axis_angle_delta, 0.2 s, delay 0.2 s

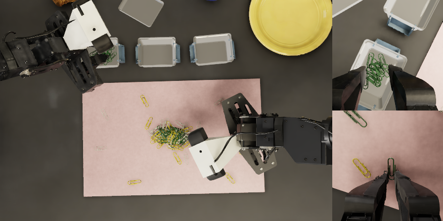R 12 -141 21, 0 6 -100, 90 44 3, 7. L 176 138 70, 24 -45 -86, -88 -47 0, 25. Camera 3 -3 862, 7 2 -100, 0 -100 -2

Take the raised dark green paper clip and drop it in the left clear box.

right position: 2.3 4.2 7.0; rotation: 0.88 0.02 -0.48 20.9; gripper: 0.3
left position: -4.6 -3.5 6.5; rotation: -0.36 -0.36 -0.86 14.3; gripper: 2.6
